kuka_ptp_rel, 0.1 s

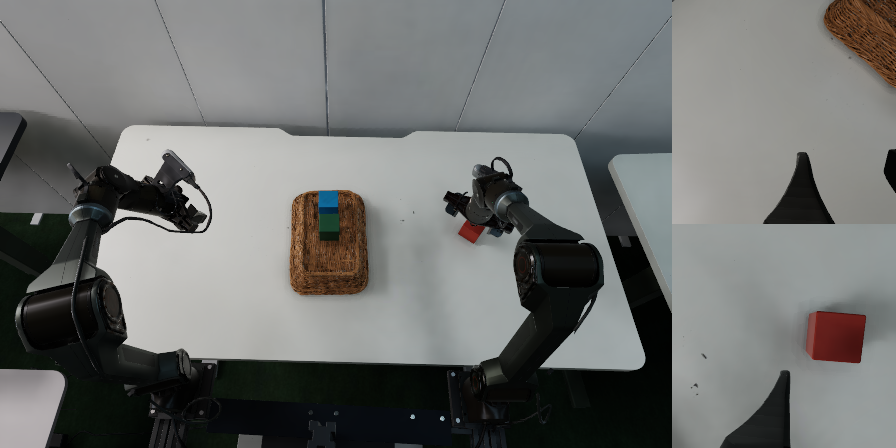R joints 2 105 -65 -16 41 44, 385 -335 106, 23 -15 -96, -54 -84 0, 82. L joints 17 86 -60 -30 56 74, 337 314 211, 35 -32 -88, -69 -72 -1, 56. Camera -104 -11 970, 48 1 -88, 3 -100 0

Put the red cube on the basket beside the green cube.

R: PTP_REL {A1 -0.52, A2 0.08, A3 -0.05, A4 0.15, A5 -0.11, A6 -0.49}
R: GRIP(82.4)
